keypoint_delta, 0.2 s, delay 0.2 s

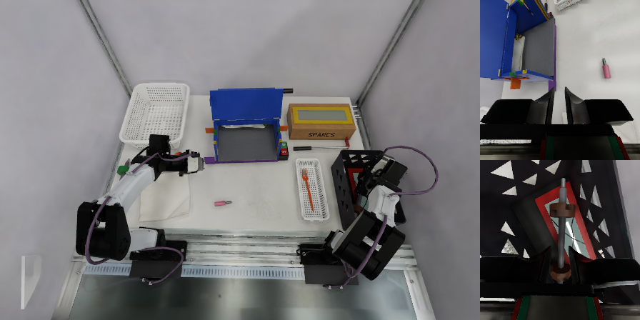R 473 887 390, 26 80 54, 91 0 -42, 36. L -148 822 465, 84 48 25, 4 41 -91, 20. Camera 960, 0 86 51, 100 0 0

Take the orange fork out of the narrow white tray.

R479402504492500498487500509 L500500500501502496500498504
